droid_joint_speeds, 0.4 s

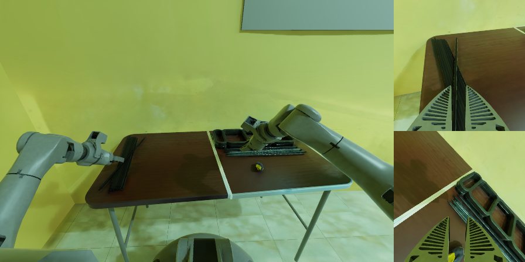R joints -48 -44 -34 -115 -1 -73 37, 434 -206 132, 68 15 -72, 63 -63 46, 38. L joints 72 36 -11 -101 -16 69 -28, 401 429 68, 72 -10 -69, -14 -99 0, 28. Base. Camera -241 25 566, 89 1 -46, 1 -100 0

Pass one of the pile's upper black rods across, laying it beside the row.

[0.00, 0.00, 0.00, 0.00, 0.00, 0.00, 0.00, 0.67, 0.00, 0.00, 0.00, 0.00, 0.00, 0.00, 0.00, 0.75, 0.049, -0.007, 0.000]
